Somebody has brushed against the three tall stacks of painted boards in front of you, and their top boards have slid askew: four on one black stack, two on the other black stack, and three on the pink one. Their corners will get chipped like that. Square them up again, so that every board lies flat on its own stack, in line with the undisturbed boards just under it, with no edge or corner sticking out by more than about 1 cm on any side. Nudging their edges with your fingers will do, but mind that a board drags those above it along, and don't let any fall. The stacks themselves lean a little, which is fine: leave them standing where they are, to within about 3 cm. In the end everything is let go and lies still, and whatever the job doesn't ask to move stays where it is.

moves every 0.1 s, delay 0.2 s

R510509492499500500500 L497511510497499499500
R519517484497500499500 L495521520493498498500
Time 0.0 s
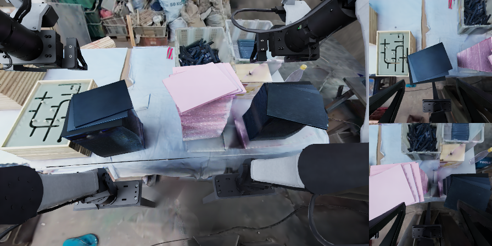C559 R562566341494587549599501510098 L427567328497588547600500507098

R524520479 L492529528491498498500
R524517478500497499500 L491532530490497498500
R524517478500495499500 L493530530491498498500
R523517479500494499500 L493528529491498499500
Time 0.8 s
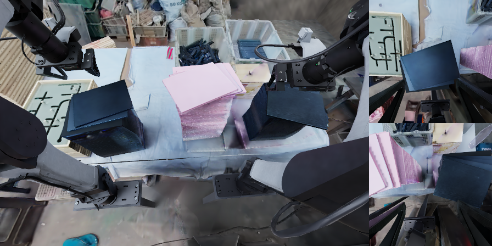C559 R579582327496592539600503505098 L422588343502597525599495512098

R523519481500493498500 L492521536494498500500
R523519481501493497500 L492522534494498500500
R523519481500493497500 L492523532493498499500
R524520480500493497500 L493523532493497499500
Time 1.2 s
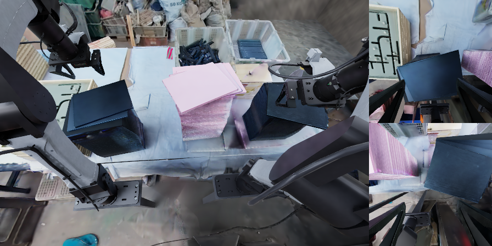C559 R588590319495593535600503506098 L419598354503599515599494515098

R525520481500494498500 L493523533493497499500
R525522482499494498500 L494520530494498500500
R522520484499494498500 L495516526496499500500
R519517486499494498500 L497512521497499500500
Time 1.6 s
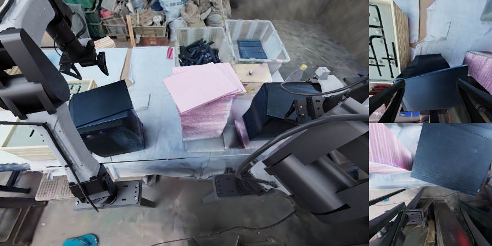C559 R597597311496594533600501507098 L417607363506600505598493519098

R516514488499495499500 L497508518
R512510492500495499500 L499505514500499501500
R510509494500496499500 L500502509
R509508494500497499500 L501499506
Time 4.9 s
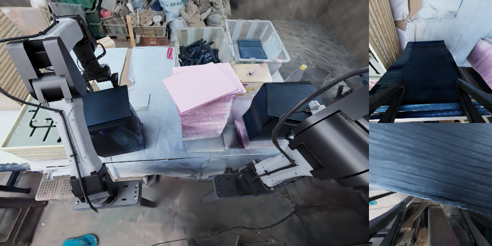C559 R613625314497592540600499510098 L422626354512596473597493521098

R509487541517501502500 L505489480
R508485541516501503500 L506489478498500499500
R505485542513500503500 L504490494499499500495
R503484544510499502500 L502490509501499500495
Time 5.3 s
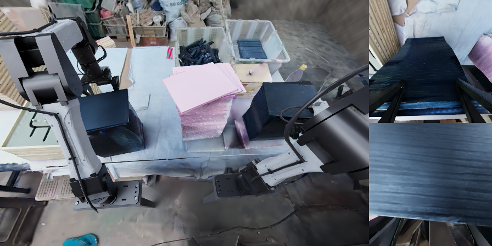C559 R616626322498586551600499506098 L423625352511596476598494519098

R502484540508499501500 L501491517502499501500
R499484516507498501500 L512498520506499503467
R498485493506499501500 L525501515508499504467
R498486481506499500500 L531498511509499505485
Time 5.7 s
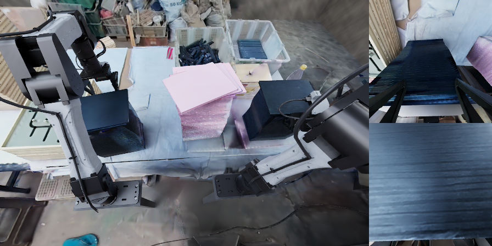C559 R617626329497584554600500506098 L424622356510597477598495520077

R484486484505499497470 L534492505510498505466
R466488492503498496470 L532485506513497506466
R460489497501498497486 L529482505514496506484
R459490501500499497470 L530484502513496507476
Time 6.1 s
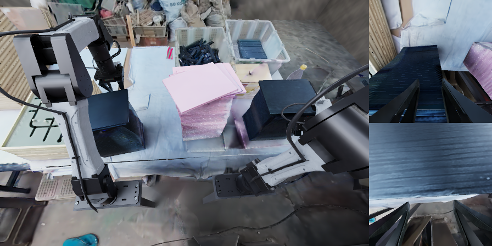C559 R613624322498583556600500505069 L436625361505599487598498517029

R458494500498502498470 L529487499513496507477
R456496499497503499486 L529489499513496508492
R457495499497505499480 L527488489515495509496
R458497498496505499480 L525488480517494510500
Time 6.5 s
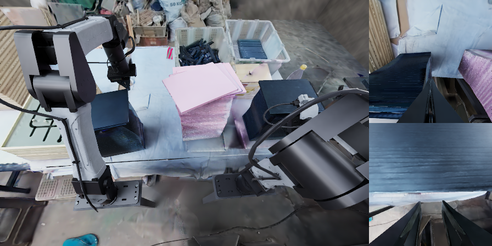C559 R599622322500583556600494508039 L448624363498600501598502517002

R459498497497507499477 L516488467517494509500
R460499497497508498485 L508488462518494508500
R469499506499510497489 L500491457518494507500
R478499515501512496500 L497493456518494507500
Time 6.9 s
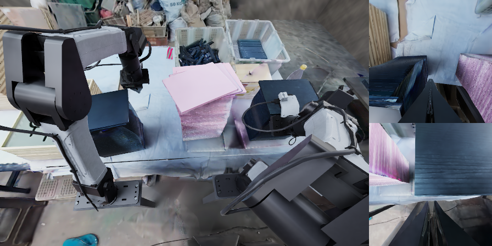C559 R584621322503584554599490509002 L457623356490598519598506520000

R491499526501512497500 L494495457516495507500
R497500532500511499500 L492495460515495506500
R501500536499509500500 L490497464515495506500
R502492542501507500500 L480498476510493508500
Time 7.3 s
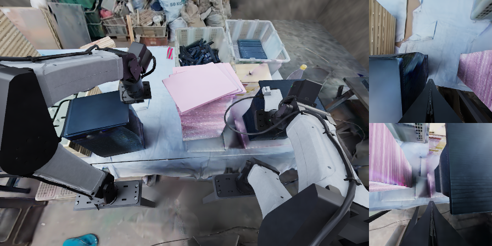C559 R577622330509584554599486505000 L458622342485592535597508523000

R503484549504506499500 L470499487505492510500
R502482550505505499500 L464501495502491512500
R506484540504504499500 L463502495500492512500
R512484532504503499500 L462503494499493512500
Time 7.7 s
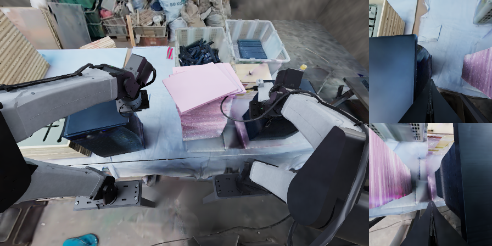C559 R577624342510586551599487502000 L454621338476588541595513528000

R520484524505504495500 L464504492498495510500
R526484520505505492500 L466506491498497508500
R532484515505508488500 L470505491498498507500
R536484515505509486500 L474503491499499505500
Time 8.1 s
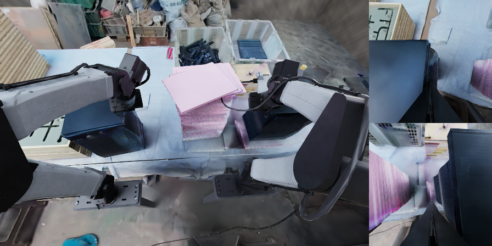C559 R581624348513585551599486499000 L446621338468586539592519534000

R536484513504507488500 L490500493499499505500
R536486510502506490500 L505499496500498506500
R533485509502504492500 L515497498500498506500
R529484509503503493500 L516488501503500499500
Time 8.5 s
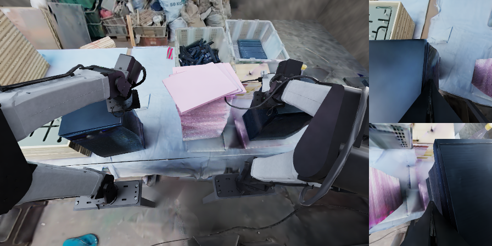C559 R588624350522583551597478494000 L446622337469587538593519531000

R525483509503503493500 L514476504507502491500
R509484508503503493500 L513470503508505486500
R495484506503504492500 L515466501508508481500
R487476506503501497500 L526468502506511481500
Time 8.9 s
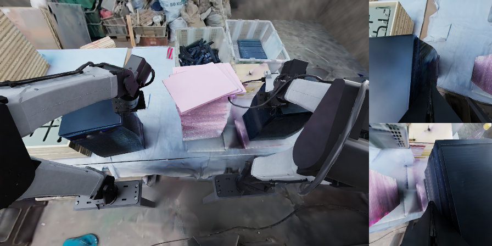C559 R590624351521583551598479495000 L452619337473587540594516529000

R480470506503498504500 L534471502504513482500
R482468507504497507500 L534478503503512485500
R483460516507494511500 L537480502502511487500
R482457516507491515500 L540481502502511489500
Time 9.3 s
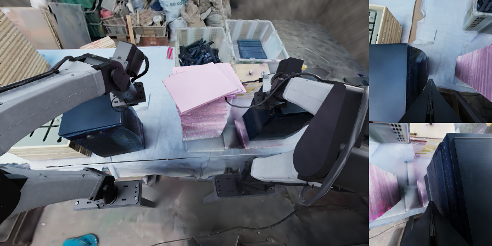C559 R587622348521586547598478496000 L459611338491589546598499522000

R478455518507489516500 L545480504502512489500
R474455519506488516500 L545483505501511489500
R473461518505488514500 L541486503500509489500
R467466518503490512500 L527490501500506492500
